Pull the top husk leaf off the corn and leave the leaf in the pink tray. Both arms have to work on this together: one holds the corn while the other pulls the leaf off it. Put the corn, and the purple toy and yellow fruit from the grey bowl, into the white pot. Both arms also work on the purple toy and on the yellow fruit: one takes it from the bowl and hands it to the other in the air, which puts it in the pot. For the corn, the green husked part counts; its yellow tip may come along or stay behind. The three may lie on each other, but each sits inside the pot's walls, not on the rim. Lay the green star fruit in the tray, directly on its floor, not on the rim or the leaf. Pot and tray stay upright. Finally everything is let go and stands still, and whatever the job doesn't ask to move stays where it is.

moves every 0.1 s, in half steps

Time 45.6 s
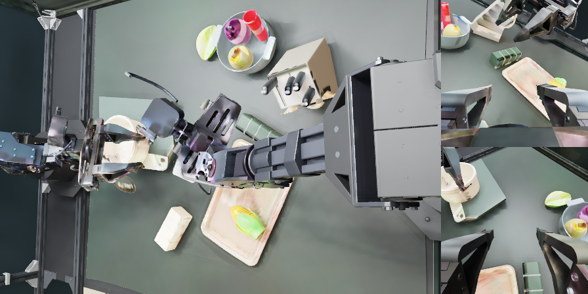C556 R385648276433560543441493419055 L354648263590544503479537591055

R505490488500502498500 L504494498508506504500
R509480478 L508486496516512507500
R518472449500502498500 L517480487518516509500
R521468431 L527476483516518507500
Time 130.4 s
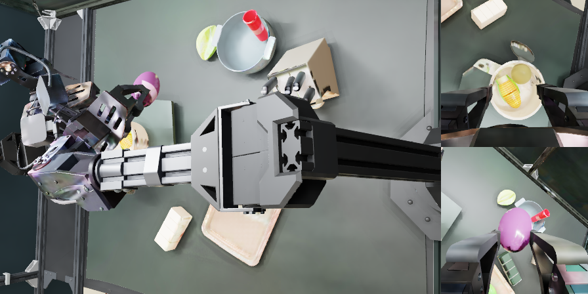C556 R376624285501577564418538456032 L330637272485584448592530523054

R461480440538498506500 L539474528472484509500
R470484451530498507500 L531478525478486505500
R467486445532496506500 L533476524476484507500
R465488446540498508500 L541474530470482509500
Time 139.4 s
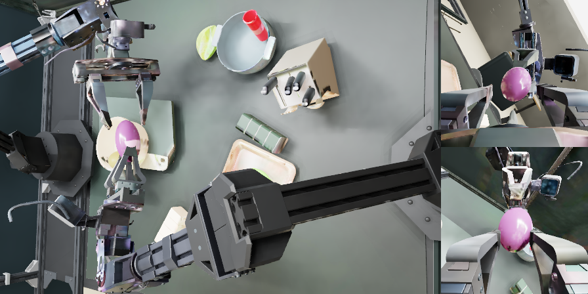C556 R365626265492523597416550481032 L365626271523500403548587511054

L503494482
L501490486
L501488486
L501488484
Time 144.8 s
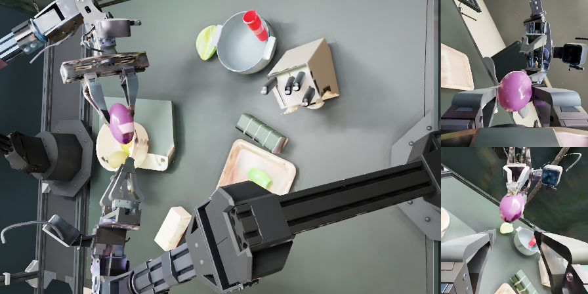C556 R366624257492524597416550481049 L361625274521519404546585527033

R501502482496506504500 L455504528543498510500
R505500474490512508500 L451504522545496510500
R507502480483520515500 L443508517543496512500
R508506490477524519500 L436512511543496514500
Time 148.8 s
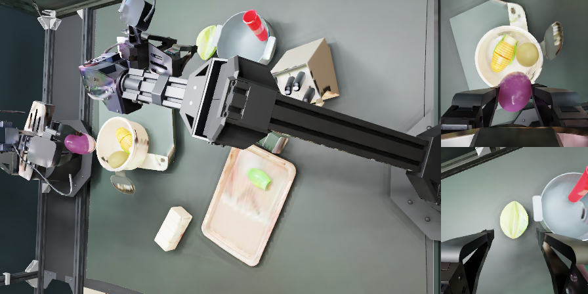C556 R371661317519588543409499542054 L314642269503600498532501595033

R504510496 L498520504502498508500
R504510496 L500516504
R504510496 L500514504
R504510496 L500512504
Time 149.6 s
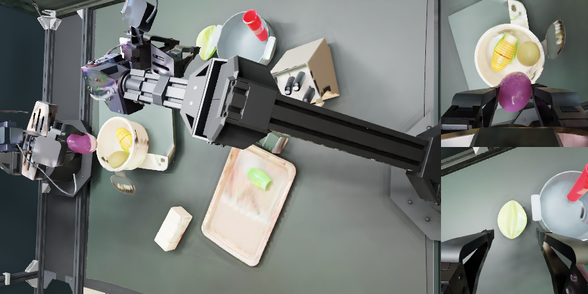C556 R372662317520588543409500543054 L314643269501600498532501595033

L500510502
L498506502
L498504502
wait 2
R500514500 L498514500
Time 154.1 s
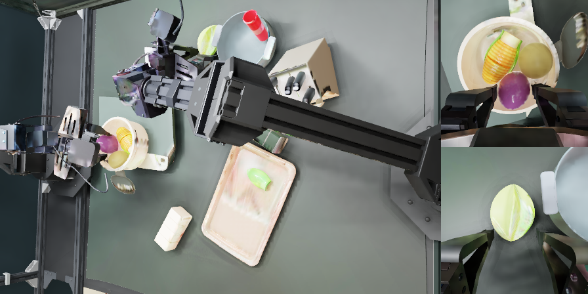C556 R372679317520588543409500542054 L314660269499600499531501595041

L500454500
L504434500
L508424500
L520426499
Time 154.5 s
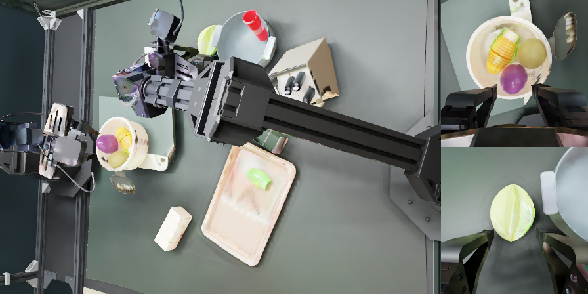C556 R372679317520588543409500542054 L314651269498600499530502595041

L530434501
L532444498
L528458499
L526468499
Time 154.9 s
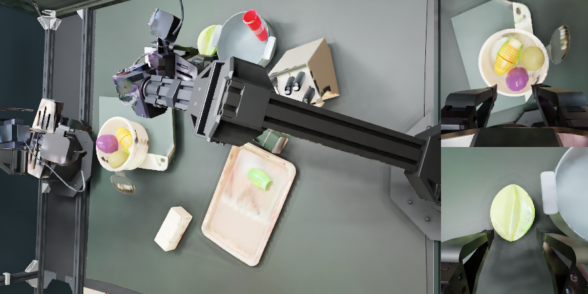C556 R372679317520588543409500542054 L318643270499600499530502595041

L528472499
L526476499
L524480499
L520482499
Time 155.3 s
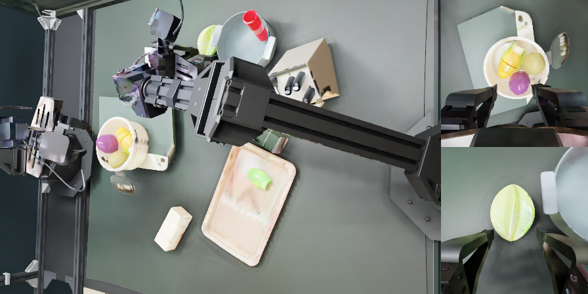C556 R372679317520588543409500542054 L321640270499600499530502596041

L520482499
L520482499
L518482497
L512486497
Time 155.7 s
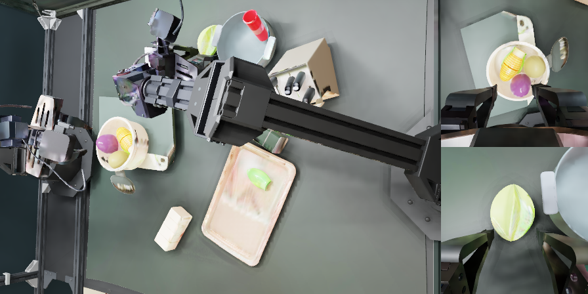C556 R372679317520588543409500542054 L323639270499600499529502596041

L508490498
L508490498
L508490498
L508492498
L508492498
L508490498
L508490498
L506492496
L506492496
L506492498
L506492498
L506492498
L506492498
R500500500498500500495 L506492496
R500500500498500500495 L506492498
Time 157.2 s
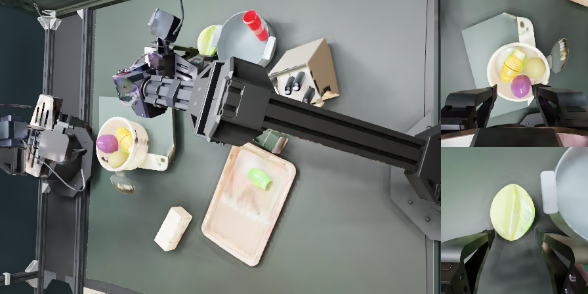C556 R372679316520589542410500543051 L324638270499600499530501596041

R500500500500500500492 L504494498
R502500502500500500492 L504496498
R502502502500500500492 L504496498
R500500500500500500492 L502496498
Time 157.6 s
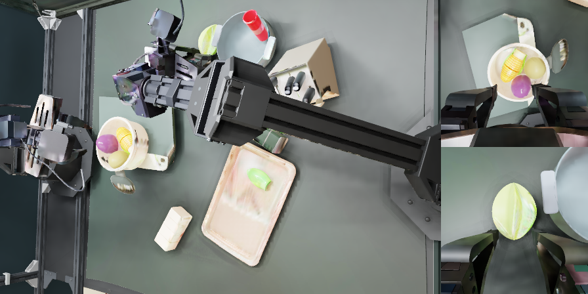C556 R372679316519589542410500543040 L324638270499600499530501595041

R502500502500500500492 L504496498
R502500500500500500492 L502496498
R502500500500500500492 L502496498
R502500502500500500492 L502496498
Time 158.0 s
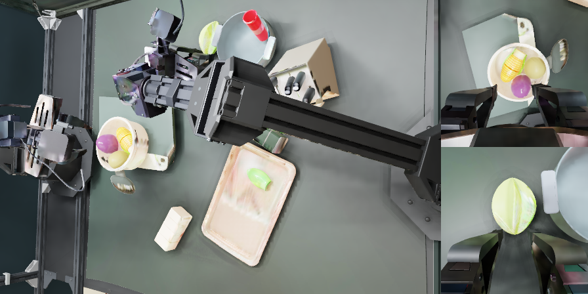C556 R372679316519589542410499543029 L324638270499600499530501595041

R502500500500500500492 L502496498
R502500500500500498492 L502496498
R502500500500500498492 L502498498
R502500500500500500492
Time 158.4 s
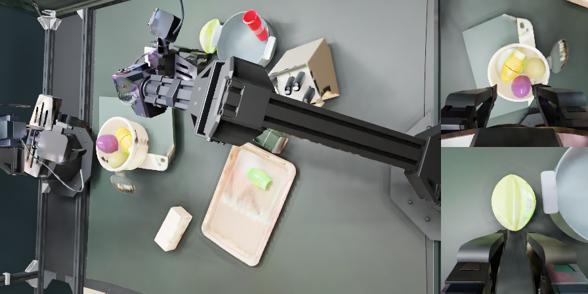C556 R372679316519589542410500543017 L324638270499600499530501595041

R502500500500500500492
R502500500500500500493
R502500500500500500495
R502500502500500500495
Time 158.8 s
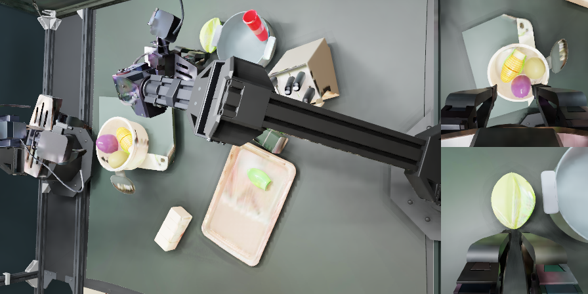C556 R372679316519589542410499543005 L324638270499600499530501595041

R502500500500500500495
hold
hold
hold
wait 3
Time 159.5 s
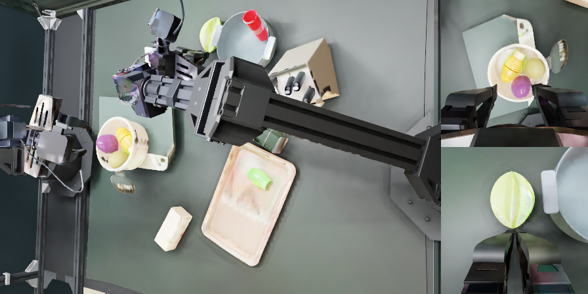C556 R372679316519589542410500543000 L324638270500600499531501595041

hold
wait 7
R498480498500498500519
R498460496498498498519
R500444504494490498512
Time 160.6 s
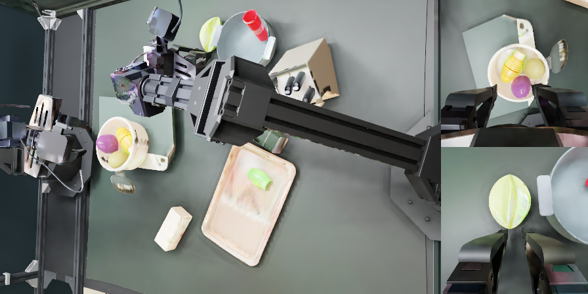C556 R373676316520589541409502542017 L324638270500600499531501595041

R499436512490484498500
R503448528492484498500
R508466534492488498500
R510480534494492500500
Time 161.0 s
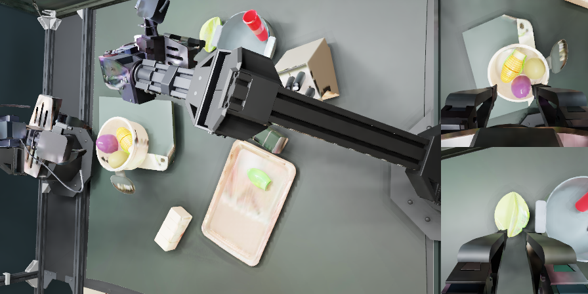C556 R374670321519590539406506533018 L324638270500600499531501595041

R505484526496494502500
R501488518498494502500
R501494514498494500500
R501496514
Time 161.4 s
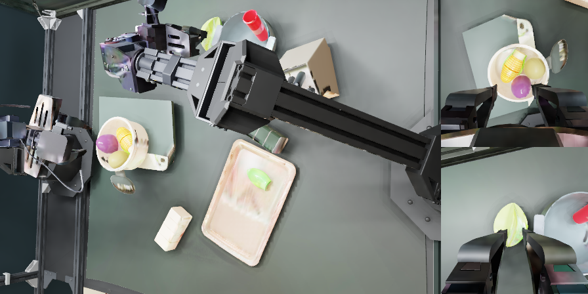C556 R376669324519591538405507531018 L324638270500600499531501595041

R501498514498496502500
R501498514496496502500
R501498514496494502500
R500498508
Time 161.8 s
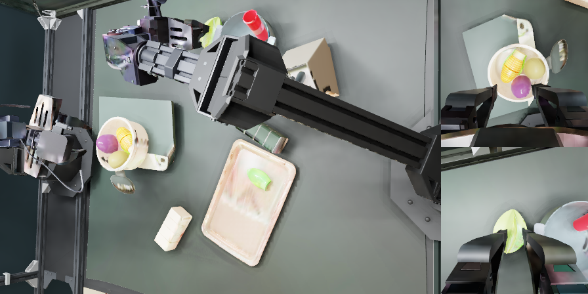C556 R377669327518591537405507529018 L324638270500600499531501595041

R498496504
R496496500
R496498498
R496498498
R496498498
R496498498
hold
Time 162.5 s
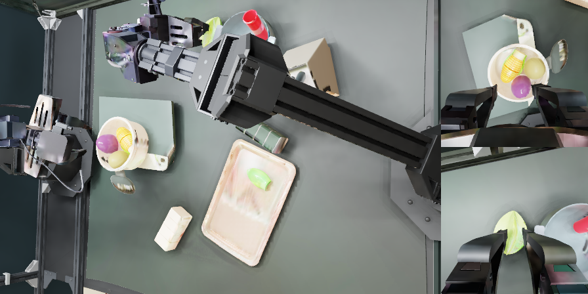C556 R377669328517591536404507528018 L324638270500600499531501595041

hold
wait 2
R498504498502506500500
R498508494502512502500
R498516492502516502500
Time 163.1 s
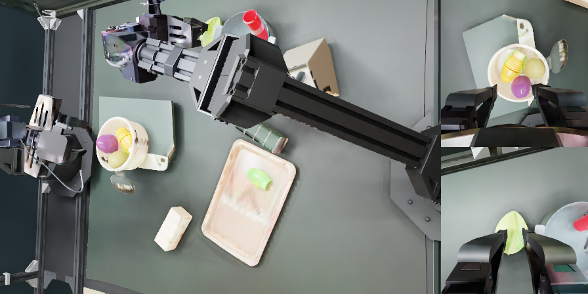C556 R377668328517592536405505532018 L324638270500600499531501595041

R498524490500516502500
R498532490500510498500
R498540490
R498534490
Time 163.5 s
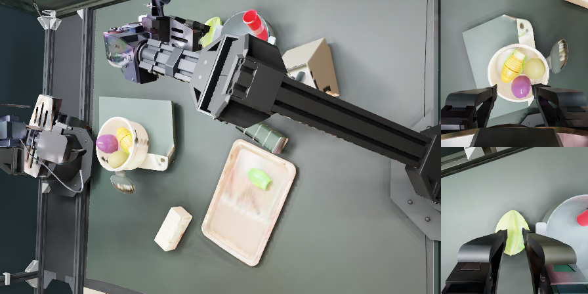C556 R376670327518592536408504538018 L324638270500600499531501595041

R498526492
R490522492
R482520495
R476520495
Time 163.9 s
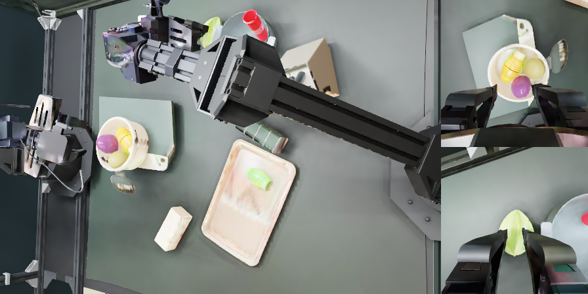C556 R375671328518592536408503539018 L324638270500600499531501595041

R474520493
R474520491
R475520489
R481518489
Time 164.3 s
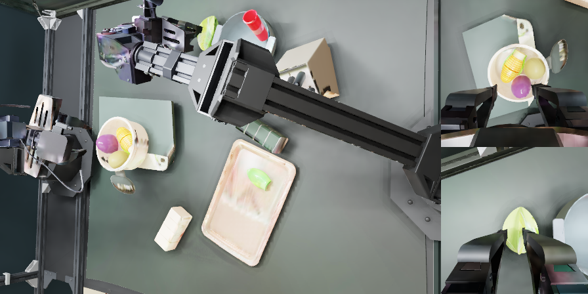C556 R371671329518591536408503539018 L324638270500600499531501595041

R484518491
R482518491
R484520491
R487520489
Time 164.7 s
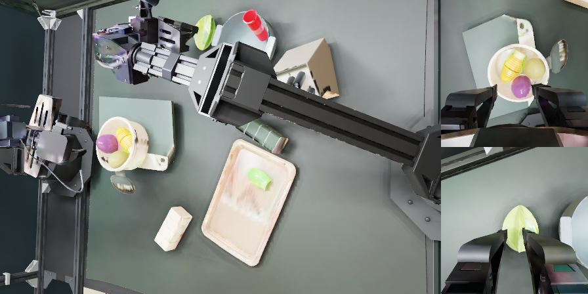C556 R368671329519591536408503539018 L324638270500600499531501595041

R491520488
R498514490500498502536
R500508490502498508536
R500502490502498508523
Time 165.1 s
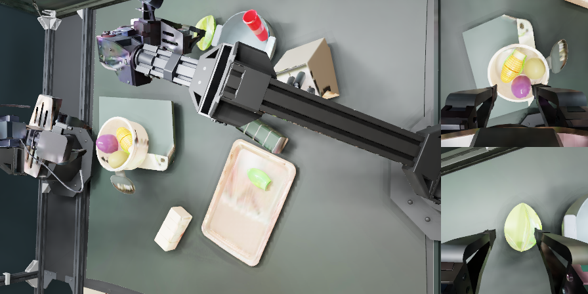C556 R368672328516592536408501538051 L324638270500600499531501595041

R500494492502500504505
R500498492
R500502492
R500502492
R500502492
R500502492
R500502492
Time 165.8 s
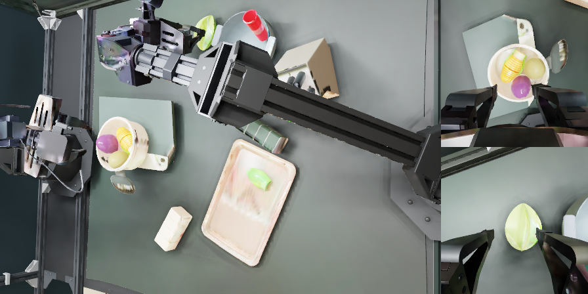C556 R368672328515592537408500538054 L324638270500600499531501595041

R500502492
R500502494
R500502494
hold
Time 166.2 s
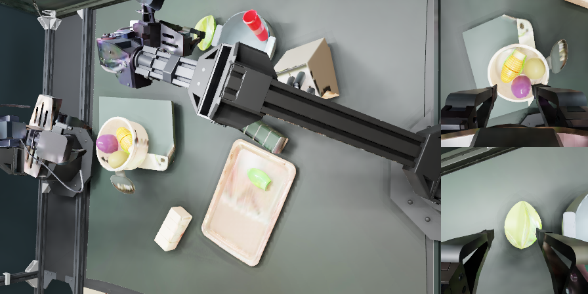C556 R368672328515592537408500538054 L324638270500600499531501595041

hold
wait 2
R504500500494500500500
R510502500486500501500
R516504501482500501500
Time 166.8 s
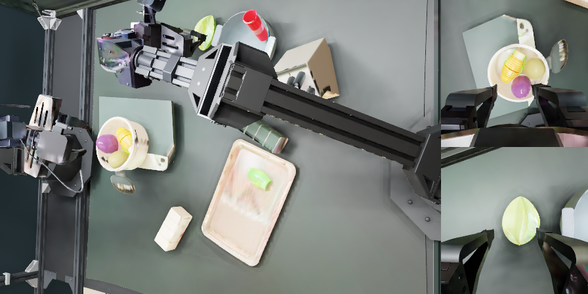C556 R368673326515593533407502538054 L324638270500600499531501595041

R520504507480500501500
R519502511482502501500
R519504511484502501500
R514504509484502501500
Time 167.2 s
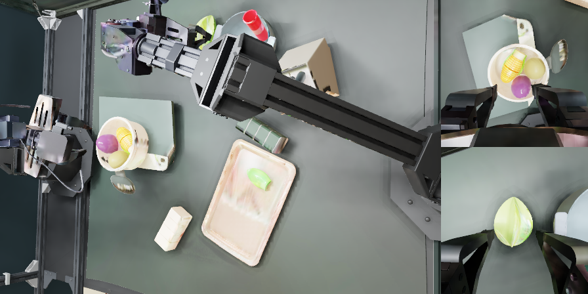C556 R371674326516596523407506537054 L324638270500600499531501595041

R508500510488500503500
R504498510494502502500
R502498510
R502498510
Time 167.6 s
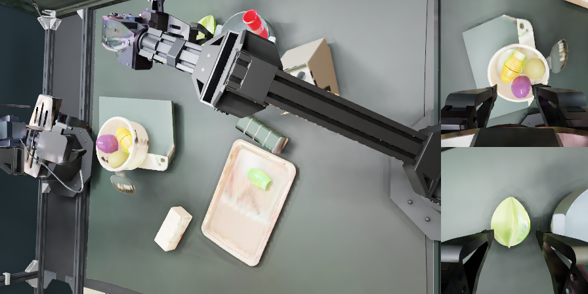C556 R372674326515597520407507537054 L324638270500600499531501595041

R500496510
R500496510
R501496512
R500498510
R500498510
R500498510
R500498510
R500498510
R502500510
R502500508
hold
